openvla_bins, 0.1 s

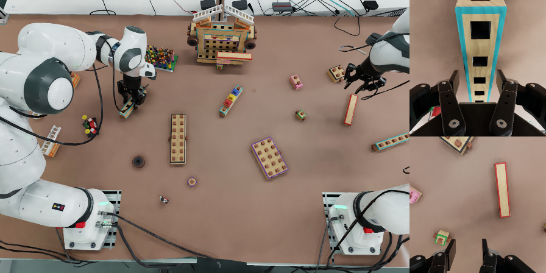R 567 -185 945, -4 40 91, 85 49 -18, 40. L -339 -147 1124, -26 68 68, 85 50 -18, 56. Camera 1044, -1 -33 -95

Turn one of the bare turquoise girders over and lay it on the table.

128 128 128 128 128 128 114 128 128 128 128 128 128 150
